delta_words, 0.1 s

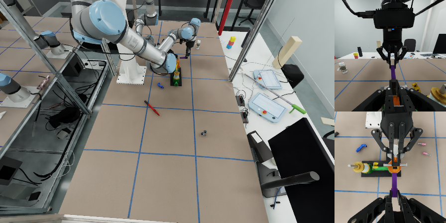R 196 830 1199, -11 99 -1, 5 1 100, 20. L 97 829 1206, 93 35 -2, -3 1 -100, 15. Camera 1009, 1 83 56, 100 -1 0

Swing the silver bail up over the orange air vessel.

R left 4 down 3 away 4 tipaway 1 ccw 1 tipleft 1 close 20 L right 1 up 3 near 1 tipaway 0 close 15
